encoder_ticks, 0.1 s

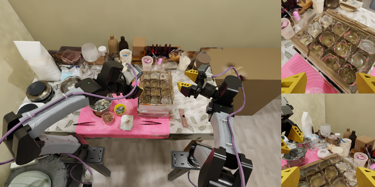R joints -17 56 32 22 -75 -1, 273 -187 295, 53 84 -1, 84 -53 -2, 62. L joints -40 69 58 -25 8 5, 266 15 245, 52 -62 -58, -76 -65 0, 56. Camera -171 -28 840, 55 3 -84, 5 -100 0
1859,2684,2408,2301,1200,2040,62,1588,2830,2706,1761,2134,2107,56

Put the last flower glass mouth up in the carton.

1859,2684,2408,2301,1200,2040,62,1595,2797,2721,1705,2142,2117,55
